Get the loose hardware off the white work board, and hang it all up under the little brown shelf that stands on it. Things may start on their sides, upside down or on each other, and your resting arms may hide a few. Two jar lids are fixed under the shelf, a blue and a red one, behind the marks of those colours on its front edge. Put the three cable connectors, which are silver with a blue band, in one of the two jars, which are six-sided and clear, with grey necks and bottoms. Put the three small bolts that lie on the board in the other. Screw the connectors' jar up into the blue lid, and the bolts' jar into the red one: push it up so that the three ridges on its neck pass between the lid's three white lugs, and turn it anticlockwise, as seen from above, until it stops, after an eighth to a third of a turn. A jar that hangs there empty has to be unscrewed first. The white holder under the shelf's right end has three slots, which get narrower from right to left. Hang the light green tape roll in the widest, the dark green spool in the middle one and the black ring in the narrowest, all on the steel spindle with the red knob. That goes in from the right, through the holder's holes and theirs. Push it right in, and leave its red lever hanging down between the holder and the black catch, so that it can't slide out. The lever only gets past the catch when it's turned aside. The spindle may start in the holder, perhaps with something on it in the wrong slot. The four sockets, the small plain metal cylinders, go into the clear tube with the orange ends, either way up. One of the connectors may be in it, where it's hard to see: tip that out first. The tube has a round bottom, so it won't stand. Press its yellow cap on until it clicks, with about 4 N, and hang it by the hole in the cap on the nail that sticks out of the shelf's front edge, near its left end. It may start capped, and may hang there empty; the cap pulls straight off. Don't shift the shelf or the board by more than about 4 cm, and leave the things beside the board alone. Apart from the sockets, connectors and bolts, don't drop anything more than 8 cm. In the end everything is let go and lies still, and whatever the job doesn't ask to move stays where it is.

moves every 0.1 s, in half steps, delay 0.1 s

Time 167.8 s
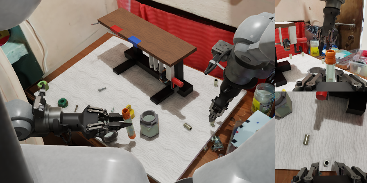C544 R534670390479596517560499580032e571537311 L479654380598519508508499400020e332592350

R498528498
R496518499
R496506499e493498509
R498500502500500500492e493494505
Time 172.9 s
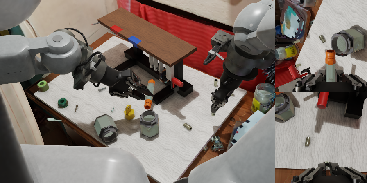C544 R534663390479596517559499580011e566531309 L492658403569572509428569504020e356589371

hold
L500506502502498500490
L500512502504498499490
L499508496508500499490
L499502496512500498490
L501496494516502497490
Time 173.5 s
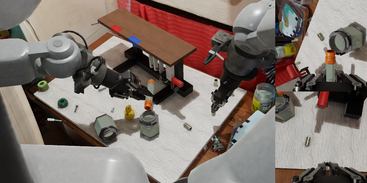C544 R534663390479596517559499580011e566531309 L492658404569571514428569508020e355590371

L501496492518502497490
L499496492522500498490
L500496490526500498490
L502494486528502495490
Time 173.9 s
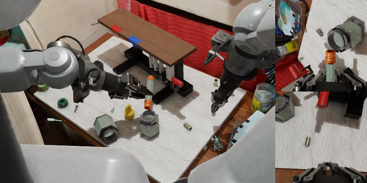C544 R534663390479596517559499580011e566531309 L492657405571566526429568520020e353590369

L499494484530502497490
L499494484532500497490
L501494482532502497490
L499498480532502497490
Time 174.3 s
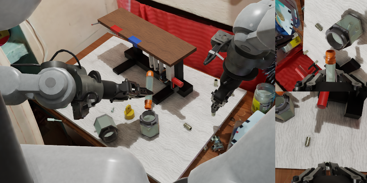C544 R534663390479596517559499580011e566531309 L492654404572557539431564535020e352591369

L497498480532500497490
L498502476530500497490
L500500478530502497490
L501502480526502498490e514508508
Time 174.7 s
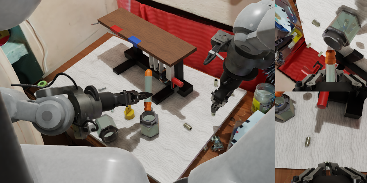C544 R534663390479596517559499580011e566531309 L491652402574541553433554552020e353593369

L499502482522500498490
L500502486514502498490
L500504486514502498490
L497500492520500499490
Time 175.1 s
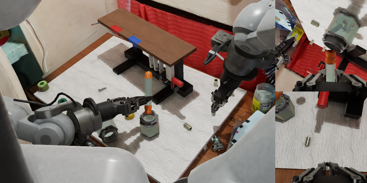C544 R534663390479596517559499580011e566531309 L491651400575531558435547560020e355596370

L498506488516500499490e502532498
L498504490512500498490e497534494
L499502496506498499490
L500500500504498499490
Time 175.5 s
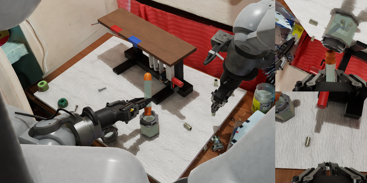C544 R534663390479596517559499580011e566531309 L491651399575525561435541564020e356600370

hold
L498504498
hold
hold
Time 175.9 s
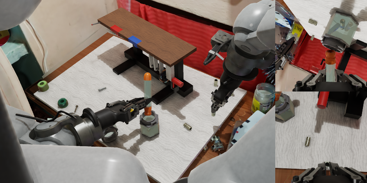C544 R534663390479596517559499580011e566531309 L491651398575524562435541564020e356600370

L498500500e498498498
L495500505496500501490e493492497
L491498508490498502490e489484496
L486492511486496502490e487478494
L487486508484496501490e483472493
L485482509482496499490e480470489
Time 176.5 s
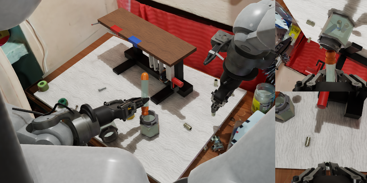C544 R534663390479596517559499580011e566531309 L488652400573532561432546558020e353596369

L484478503478496500490e478466488
L486474498475496498490e477464484
L490466490475498494490e477464484
L491464483475498494490e477464482
